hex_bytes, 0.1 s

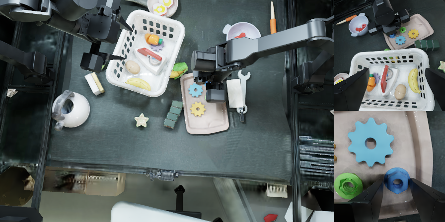R 155 876 289, -13 99 0, 4 0 100, 33. L -107 607 302, 68 73 -1, -28 24 -93, 69. Camera 896, 0 98 20, 100 0 0

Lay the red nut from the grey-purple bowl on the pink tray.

8028017A78008008009A0800800800800800800324
